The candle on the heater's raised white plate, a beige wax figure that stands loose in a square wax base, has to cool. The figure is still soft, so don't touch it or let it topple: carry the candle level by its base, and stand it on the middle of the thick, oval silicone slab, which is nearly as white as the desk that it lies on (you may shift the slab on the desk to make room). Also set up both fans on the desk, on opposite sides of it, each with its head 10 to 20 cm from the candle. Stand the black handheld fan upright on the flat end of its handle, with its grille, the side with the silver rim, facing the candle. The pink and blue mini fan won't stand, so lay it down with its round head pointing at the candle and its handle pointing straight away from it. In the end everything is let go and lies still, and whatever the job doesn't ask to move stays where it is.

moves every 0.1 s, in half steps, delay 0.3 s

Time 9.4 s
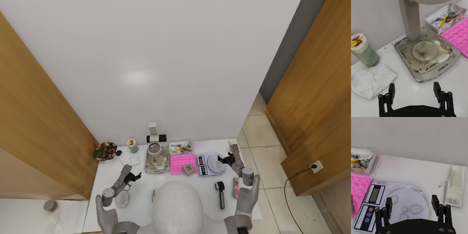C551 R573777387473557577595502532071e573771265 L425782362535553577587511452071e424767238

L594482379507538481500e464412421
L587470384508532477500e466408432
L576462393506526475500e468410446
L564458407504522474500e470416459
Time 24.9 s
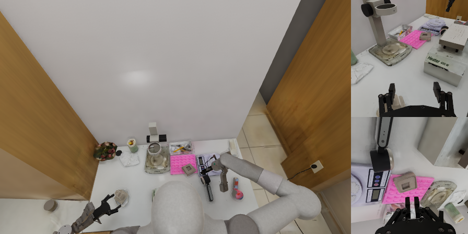C551 R534776356460591509417467455007e620700301 L408769314571530564567502425070e395713210

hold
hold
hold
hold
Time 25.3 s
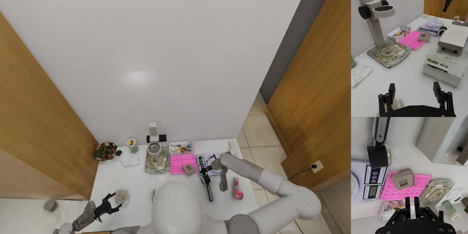C551 R534776357459591509417467454007e620700301 L409768314571530563566502425070e394712211

hold
R503510492495502495505
R510518485488506488505
R515526482482508483513
R517528482483508481510
R520534479479510478518
R522538475477510476513
R524538476478510474520
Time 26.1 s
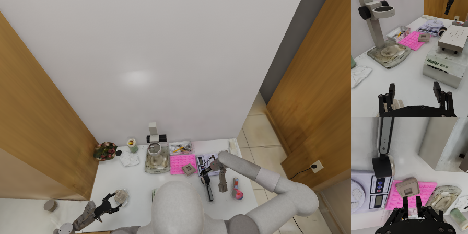C551 R536779353467594502413471461017e618699305 L409768314571530563566502425070e394712211

R525538474476512474514
R524540476476512474520
R524540476476512474513
R522536477477510476517
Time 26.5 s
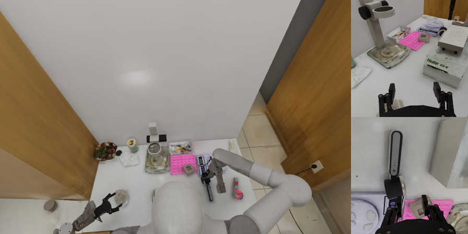C551 R540786348481598490407479471035e614698311 L409768314571530563566502425070e394712211

R519532481481508479511e455478541
R517528482483508481513e456474537
R518522489486506484508
R511512496493504491505
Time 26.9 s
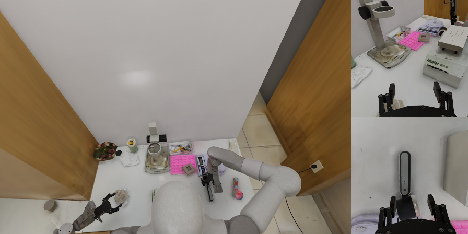C551 R545794342498596471402493483060e606696320 L409768314571530563566502425070e394712211

R504506499e491494507
R502504500
R504502503
R504502503
